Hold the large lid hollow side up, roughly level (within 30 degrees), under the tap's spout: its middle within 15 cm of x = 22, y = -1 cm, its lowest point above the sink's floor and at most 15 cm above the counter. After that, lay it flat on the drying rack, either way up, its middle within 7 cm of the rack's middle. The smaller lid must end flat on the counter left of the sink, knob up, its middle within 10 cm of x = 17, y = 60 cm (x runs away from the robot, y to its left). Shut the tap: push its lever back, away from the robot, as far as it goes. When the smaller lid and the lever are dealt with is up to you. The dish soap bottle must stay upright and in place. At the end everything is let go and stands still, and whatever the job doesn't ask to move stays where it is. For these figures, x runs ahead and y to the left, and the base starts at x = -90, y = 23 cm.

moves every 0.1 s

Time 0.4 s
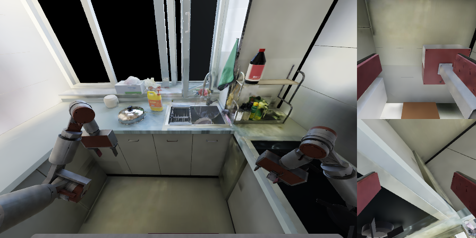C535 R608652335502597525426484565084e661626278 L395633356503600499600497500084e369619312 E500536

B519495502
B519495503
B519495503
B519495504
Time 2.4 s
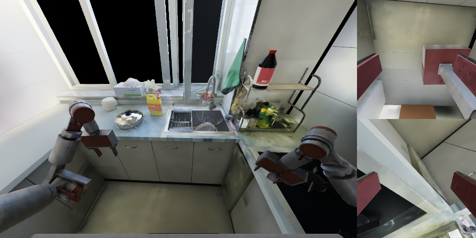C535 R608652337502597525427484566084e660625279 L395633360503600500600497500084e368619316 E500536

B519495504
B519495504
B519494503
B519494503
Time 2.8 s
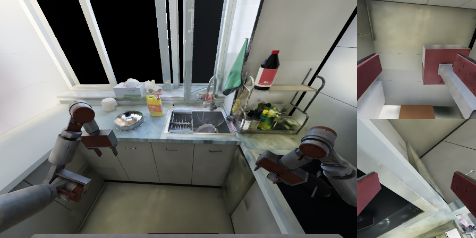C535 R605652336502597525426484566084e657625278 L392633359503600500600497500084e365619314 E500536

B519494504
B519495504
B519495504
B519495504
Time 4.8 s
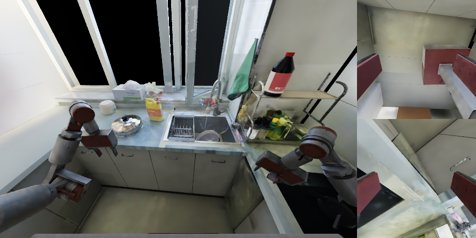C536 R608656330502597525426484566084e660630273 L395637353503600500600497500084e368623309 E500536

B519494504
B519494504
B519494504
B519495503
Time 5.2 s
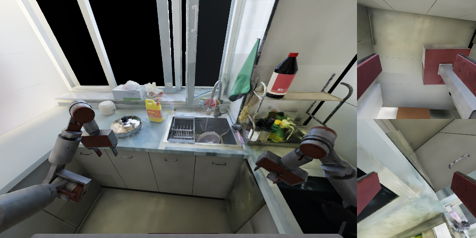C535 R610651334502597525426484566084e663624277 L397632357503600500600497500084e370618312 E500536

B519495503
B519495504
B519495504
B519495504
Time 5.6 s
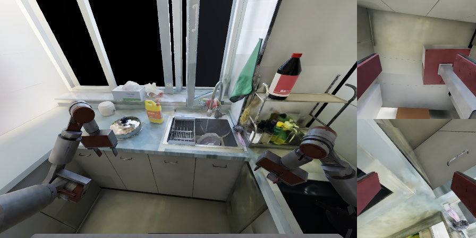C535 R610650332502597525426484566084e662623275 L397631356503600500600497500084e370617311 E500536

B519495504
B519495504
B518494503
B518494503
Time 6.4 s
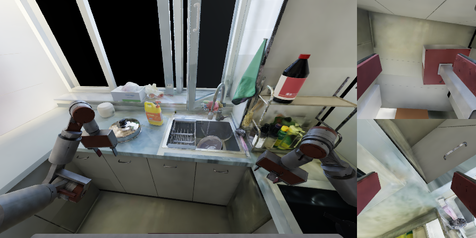C535 R610658334502597525426484565084e662631277 L397639355503600500600497501084e370625310 E500536

B519495504
B519495504
B519495504
B519495504
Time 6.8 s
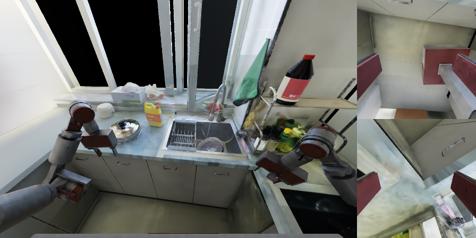C535 R610653338502597525426484565084e662626282 L396634360503600500600497501084e370620315 E500536

B519494503
B519494503
B519494504
B519495504
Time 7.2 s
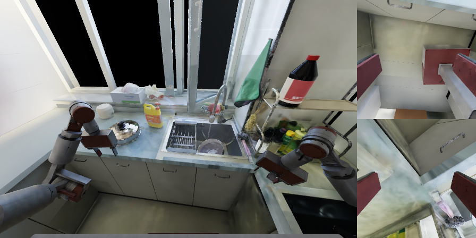C535 R606653334502597525426484565084e658627278 L392634356503600500600497500084e366620312 E500536

B519495504
B519495504
B519495503
B518495503
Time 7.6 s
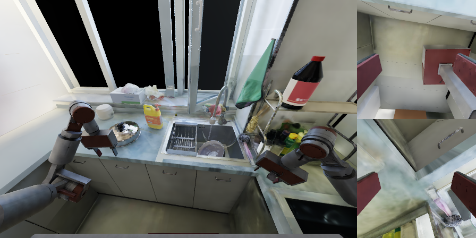C535 R611653333502597525426484565084e664626277 L398634355503600500600497501084e371620310 E500536

B518495504
B518494504
B519494504
B519494504
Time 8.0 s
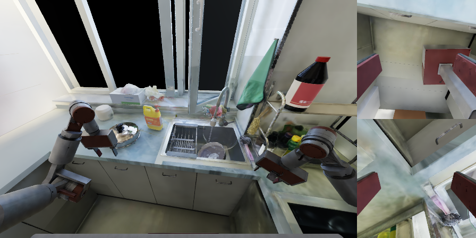C535 R607654332502597525426484566084e659627274 L394635355503600500600497500084e367621310 E500536

B519495504
B519495504
B519495504
B519495503
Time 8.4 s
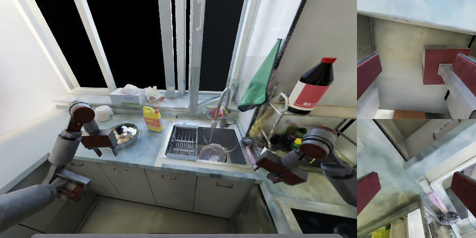C535 R610657333502597525427484566084e662631275 L397638357503600500600497499084e370624312 E500536

B519495503
B519495503
B519494504
B519494504
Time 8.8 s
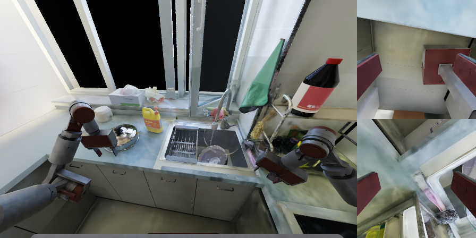C535 R610652334502597525426484565084e662626277 L396633355503600500600497501084e370619310 E500536

B519494504
B519495504
B519495504
B519495504
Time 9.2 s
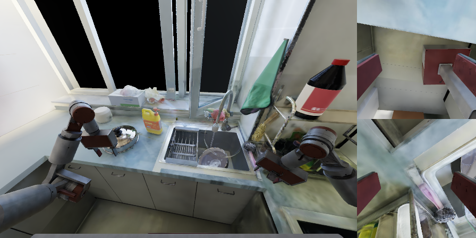C535 R612655335502597525426484565084e665628279 L399636356503600500600497501084e372622311 E500536

B519495504
B519494503
B514496502
B509497502
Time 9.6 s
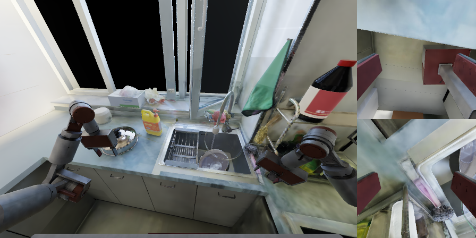C536 R609652329502597525426484565084e661625272 L396633351503600500600497500084e369619306 E500536

hold
hold
hold
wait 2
L497500502501501500500
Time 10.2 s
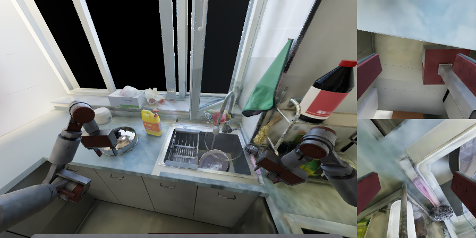C536 R609652329502597525426484565084e661625272 L395633351502600500600498500084e368619306 E500536

L495500505502502499500
L494500509504503499486e477491496
L492499511505503499486e472488495
L490499511504503499494
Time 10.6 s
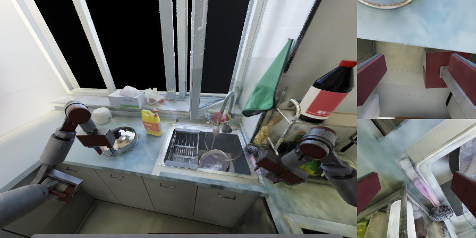C536 R609652329502597525426484565084e661625272 L392633355504600505600496496072e360616304 E500536

L493500507503502500500
L494500507503502500500
L493499510504504499500e483492495
L492499511504504499500e481492494
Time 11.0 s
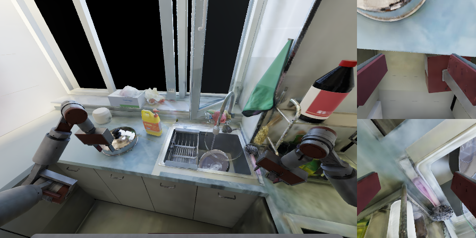C536 R609652329502597525426484565084e661625272 L389632359506599511599495490071e355614303 E500536

L490499511504503499500
L491500511505503499500
L494500508504503499500
L493500508503503499500
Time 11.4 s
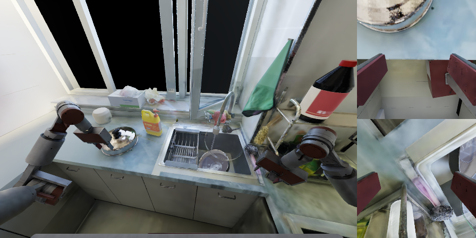C536 R609652329502597525426484565084e661625272 L387632363508598516599494484071e351613301 E500536

L492499510504503499500
L492499511504503499500
L491500511504503499500
L491500511504503499500
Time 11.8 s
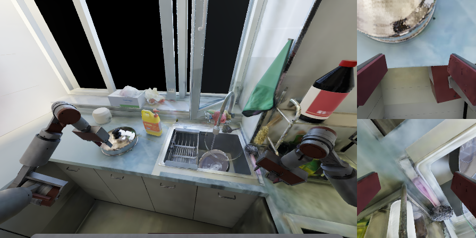C536 R609652329502597525426484565084e661625272 L383632368511597522598494479071e348612299 E500536

L491500510504503499500
L494499507503502500500
L494499508504503500500
L493500510505504499500
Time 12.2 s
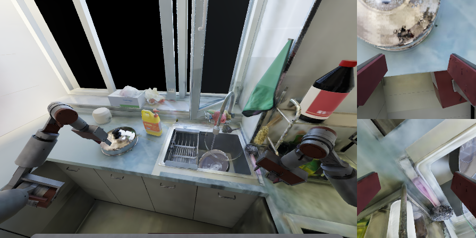C536 R609652329502597525426484565084e661625272 L380631372513595528596495473071e345612297 E500536

L491500511504503499500
L491500511504503499500
L492500511504503499500
L492499511504504499500
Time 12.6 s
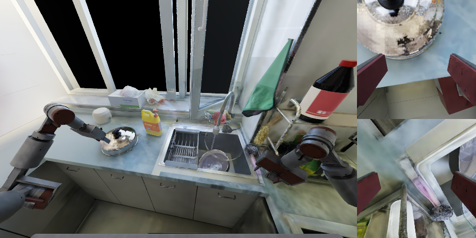C536 R609652329502597525426484565084e661625272 L377631377516593533595495468071e343612294 E500536

L494499507503503499500
L494500507503502499500e500504496
L492500510504503499500e500505496
L492500511505503499500
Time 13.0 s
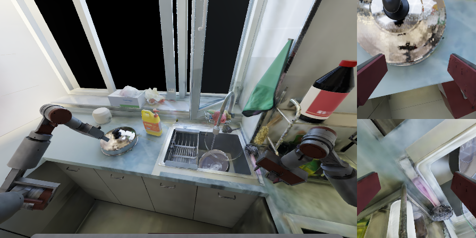C536 R609652329502597525426484565084e661625272 L374631381519591537593495464071e342613293 E500536

L492500511505503499500
L491500510504504499500
L491499511505504498500
L495500506503502499500
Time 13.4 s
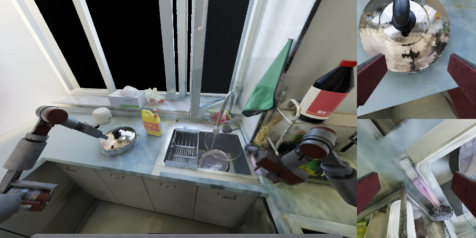C536 R609652329502597525426484565084e661625272 L370630386523588543591497458071e340614291 E500536

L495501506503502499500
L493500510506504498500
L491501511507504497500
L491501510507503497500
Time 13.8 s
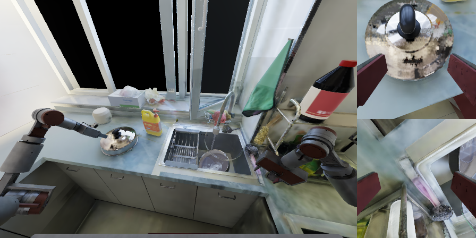C536 R609652329502597525426484565084e661625272 L368630390527584548588498453071e339615288 E500536

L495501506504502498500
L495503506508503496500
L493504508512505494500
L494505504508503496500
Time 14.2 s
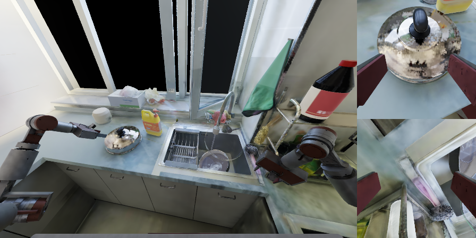C536 R609652329502597525426484565084e661625272 L365631393536574557585499448071e339620281 E500536

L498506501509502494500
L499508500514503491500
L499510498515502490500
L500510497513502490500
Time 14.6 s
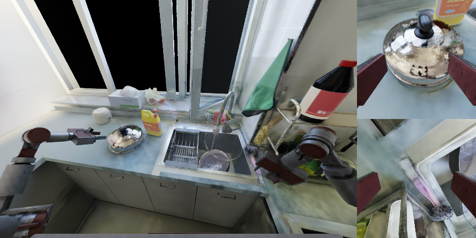C536 R609652329502597525426484565084e661625272 L364634393546556568583500444071e343630271 E500536

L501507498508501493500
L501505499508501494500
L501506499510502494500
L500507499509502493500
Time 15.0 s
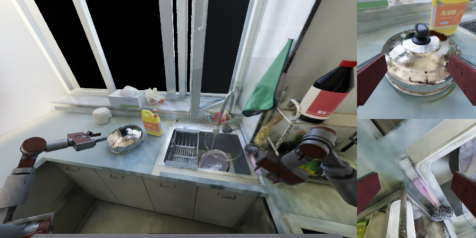C536 R609652329502597525426484565084e661625272 L365636393553541574581500442071e348637265 E500536

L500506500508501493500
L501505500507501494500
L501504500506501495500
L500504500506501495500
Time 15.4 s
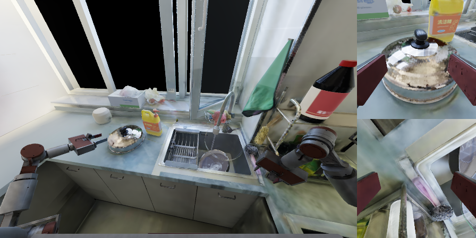C536 R609652329502597525426484565084e661625272 L365638393558528577580500440071e352640263 E500536

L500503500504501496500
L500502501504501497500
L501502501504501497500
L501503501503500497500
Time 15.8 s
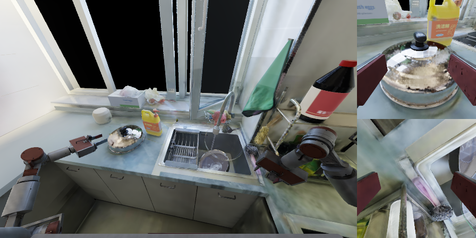C536 R609652329502597525426484565084e661625272 L365639393560522577579499439071e354642263 E500536

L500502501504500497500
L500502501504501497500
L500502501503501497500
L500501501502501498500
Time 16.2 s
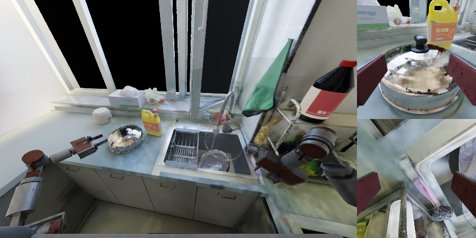C536 R609652329502597525426484565084e661625272 L365640394561514578579500438071e357643264 E500536

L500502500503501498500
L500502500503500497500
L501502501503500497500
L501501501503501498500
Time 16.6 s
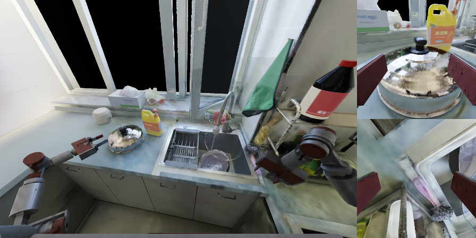C536 R609652329502597525426484565084e661625272 L365641394562508578578500438071e359643265 E500536

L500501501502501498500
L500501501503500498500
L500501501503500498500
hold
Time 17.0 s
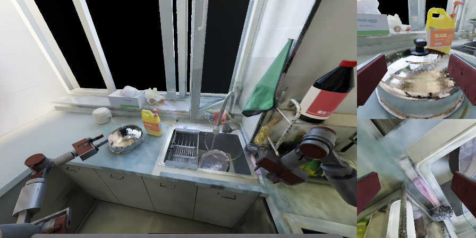C536 R609652329502597525426484565084e661625272 L365641395563504578578500437071e360643266 E500536

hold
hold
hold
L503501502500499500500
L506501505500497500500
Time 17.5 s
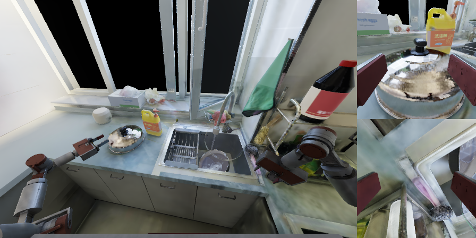C536 R609652329502597525426484565084e661625272 L366641396562504579579500438071e361644266 E500536

L509501507500496500500
L511501508500496500500
L511501508500496500500
L510502508500496500500
